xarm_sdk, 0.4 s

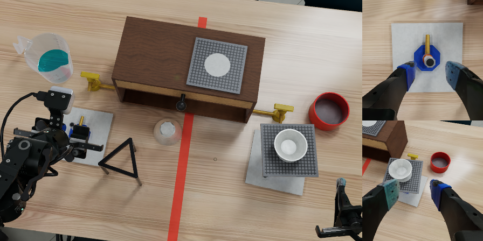R 223 -272 250, 83 22 -50, 25 -97 0, 35. L 284 224 64, 50 -3 -87, -5 -100 0, 35. Camera 66 -31 899, 31 5 -95, 16 -99 0
right.set_servo_cartesian([223.4, -272.4, 250.1, -179.5, -59.7, 14.3])
right.set_gripper_position(322)
left.set_servo_cartesian([284.0, 224.0, 63.6, 179.8, -30.0, -2.5])
left.set_gripper_position(315)

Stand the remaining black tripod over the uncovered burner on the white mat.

right.set_servo_cartesian([223.3, -272.3, 249.9, -179.3, -59.7, 14.1])
right.set_gripper_position(328)
left.set_servo_cartesian([263.4, 226.1, 102.3, 180.0, -29.9, -2.2])
left.set_gripper_position(326)
